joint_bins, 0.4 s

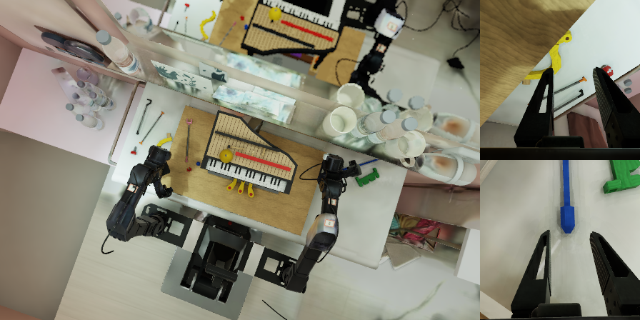R joints 8 136 -122 52 -34 54, 506 -347 56, 40 -51 -76, -78 -62 0, 34. L joints -1 95 -85 74 13 137, 244 363 124, 6 20 -98, -68 73 11, 34. Camera 329 46 1296, 6 2 -100, 36 -93 0

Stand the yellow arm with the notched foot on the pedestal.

128 128 128 128 128 128 86 150 155 118 116 111 151 86
